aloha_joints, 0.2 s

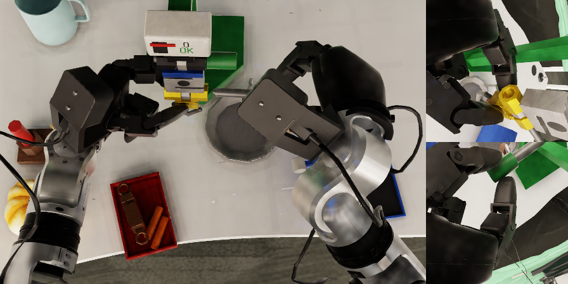R joints -23 -4 27 -27 -91 71 51, 314 -70 211, 31 49 -82, 94 -29 19, 16, tips 4 72 129, 2 96 125, -44 44 62. L joints -32 29 -28 29 -33 4 -16, 342 42 180, -22 -96 -20, -98 22 1, 17, tips 17 -70 128, 17 -90 131, -33 -36 59. Camera 65 55 777, 34 -6 -94, -18 -98 0
[-0.553, 0.510, -0.484, 0.498, -0.568, 0.072, -0.287, 0.17, 0.017, -0.070, 0.128, 0.017, -0.090, 0.131, -0.033, -0.036, 0.059, -0.402, -0.070, 0.465, -0.467, -1.587, 1.237, 0.888, 0.16, 0.004, 0.072, 0.129, 0.002, 0.096, 0.125, -0.044, 0.044, 0.062]

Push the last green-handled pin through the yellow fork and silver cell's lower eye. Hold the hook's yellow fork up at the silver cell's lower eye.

[-0.555, 0.509, -0.486, 0.496, -0.568, 0.072, -0.286, 0.00, 0.017, -0.070, 0.128, 0.017, -0.090, 0.131, -0.033, -0.036, 0.059, -0.417, -0.070, 0.478, -0.450, -1.621, 1.244, 0.918, 0.00, 0.004, 0.072, 0.129, 0.002, 0.096, 0.125, -0.044, 0.044, 0.062]
